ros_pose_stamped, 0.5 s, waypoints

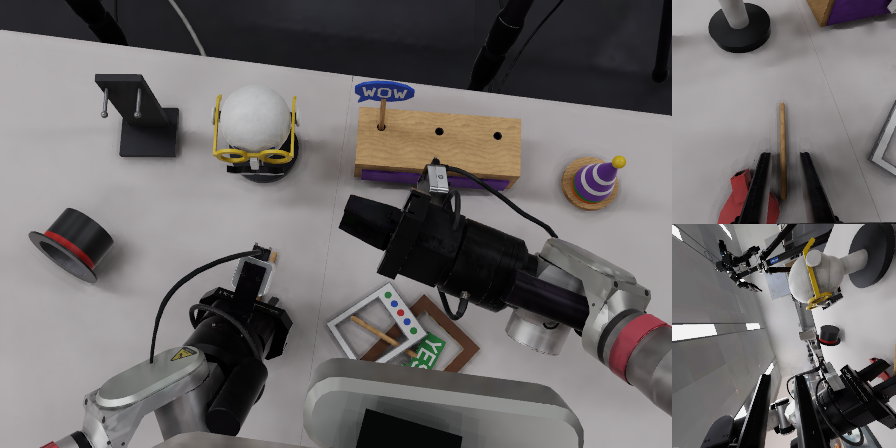R 324 18 193, 24 97 7, -33 14 -93, 22. L 234 133 15, 58 -12 -80, -20 -98 0, 28. Camera 129 11 934, 24 3 -97, 13 -99 0
right_pose: {position: {x: 0.3236, y: 0.0180, z: 0.1933}, orientation: {x: -0.653, y: 0.204, z: 0.047, w: 0.728}}
right_gripper: {position: 0.0222}
left_pose: {position: {x: 0.2344, y: 0.1326, z: 0.0153}, orientation: {x: 0.945, y: -0.095, z: 0.312, w: 0.033}}
left_gripper: {position: 0.0279}

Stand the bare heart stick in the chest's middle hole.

right_pose: {position: {x: 0.3236, y: 0.0180, z: 0.1933}, orientation: {x: -0.652, y: 0.203, z: 0.047, w: 0.729}}
right_gripper: {position: 0.0230}
left_pose: {position: {x: 0.2345, y: 0.1344, z: 0.0134}, orientation: {x: 0.946, y: -0.093, z: 0.310, w: 0.028}}
left_gripper: {position: 0.0097}
